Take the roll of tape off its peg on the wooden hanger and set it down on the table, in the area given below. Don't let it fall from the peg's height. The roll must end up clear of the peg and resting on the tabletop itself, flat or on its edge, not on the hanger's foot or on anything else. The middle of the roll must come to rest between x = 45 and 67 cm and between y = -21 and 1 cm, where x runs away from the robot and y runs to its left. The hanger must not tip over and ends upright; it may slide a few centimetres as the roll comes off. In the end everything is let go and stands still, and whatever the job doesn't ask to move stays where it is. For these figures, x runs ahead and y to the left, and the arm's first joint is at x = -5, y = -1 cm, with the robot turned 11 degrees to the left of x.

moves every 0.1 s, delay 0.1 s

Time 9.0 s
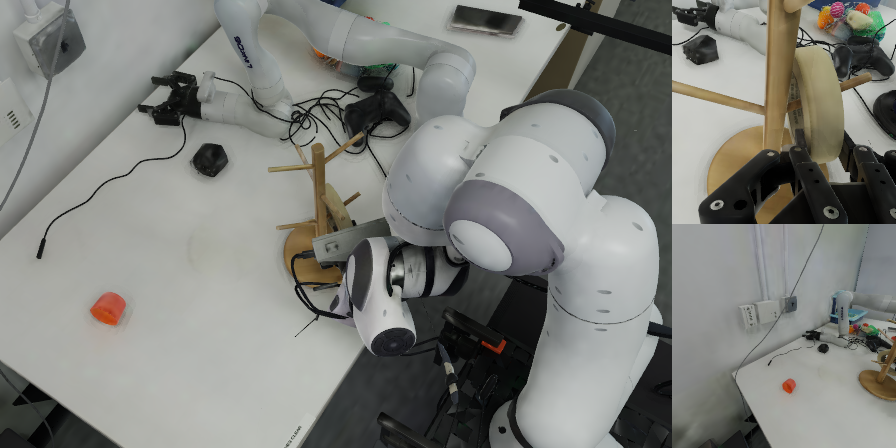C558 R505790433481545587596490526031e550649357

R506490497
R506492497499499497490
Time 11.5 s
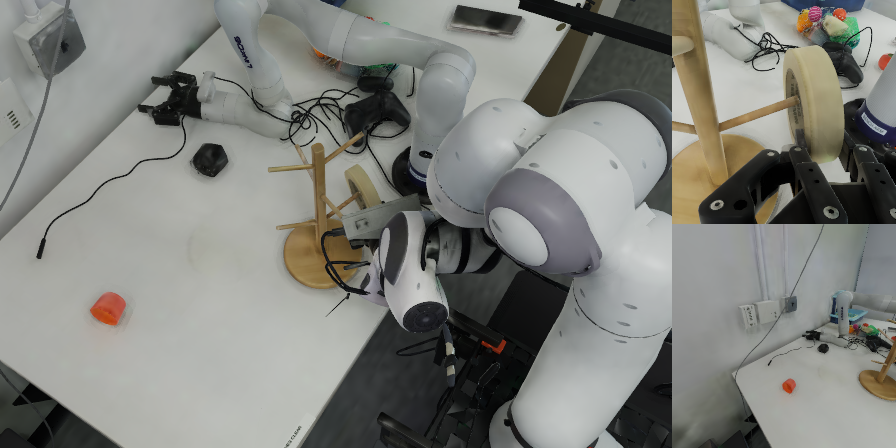C558 R521783439484547587596486525031e561644354

R523506521499498506490
R509520522498498509490
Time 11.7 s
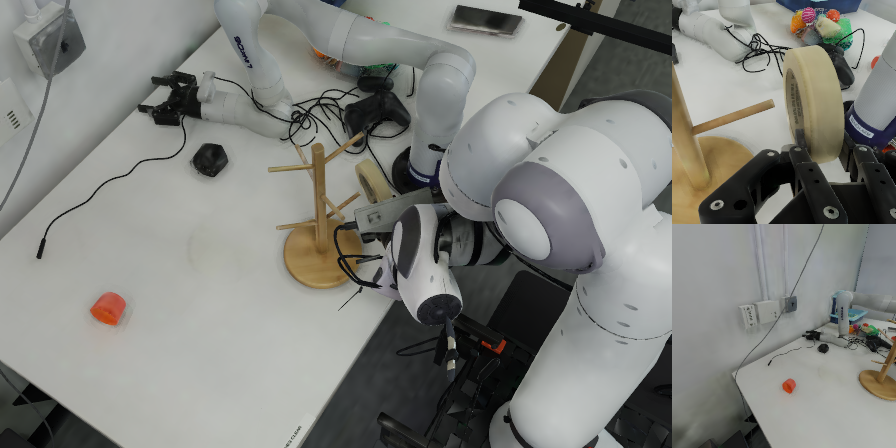C558 R526783442484547587596486525031e563643355

R496532523498498510490
R487534521498498509490
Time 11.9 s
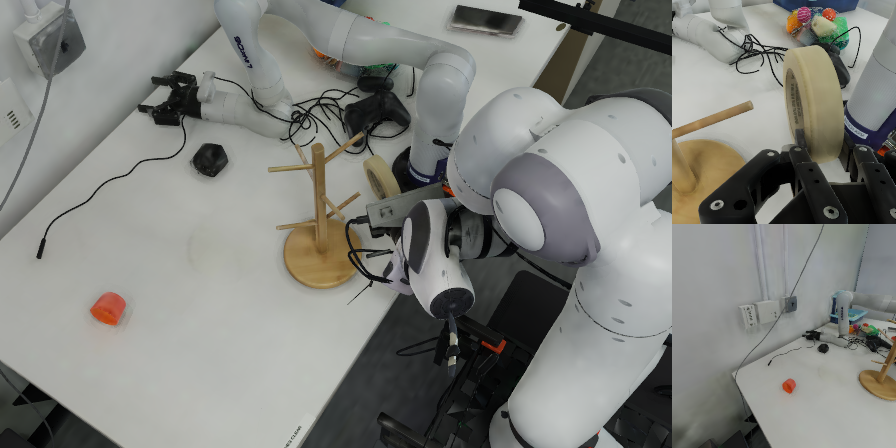C558 R529784445483547587596489525031e563644357

R477538517499498509490
R472539513499498508490
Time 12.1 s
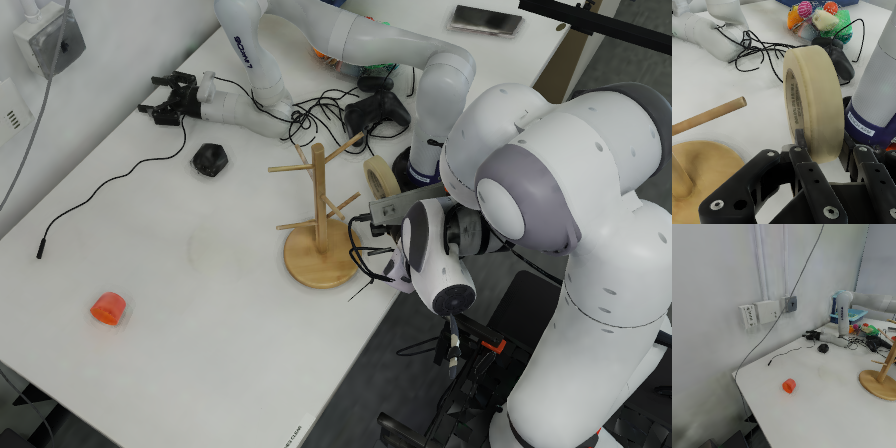C558 R528788448481547586596492525031e560646361

R470536509499498508490
R473534505500497507490
